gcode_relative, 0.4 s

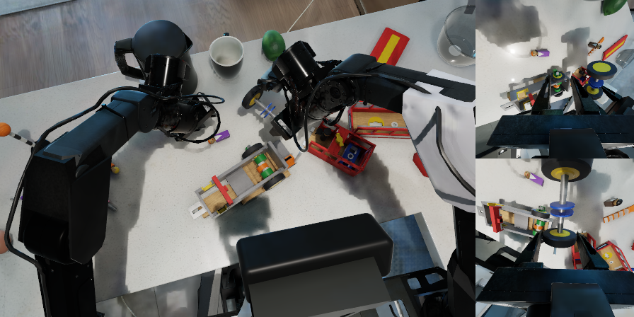R 405 -94 169, 17 21 -96, 57 -82 -8, 60. L 448 69 153, 21 -46 -86, 34 -80 50, 34. Camera 169 52 816, 26 -5 -96, -18 -98 0

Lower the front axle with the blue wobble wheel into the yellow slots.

T1 G91 G1 X-38.5 Y45.0 Z-5.3 A2.8 B7.0 C-2.5 S18.4
T2 G91 G1 X0.0 Y0.0 Z0.0 A0.0 B0.0 C0.0 S34.7
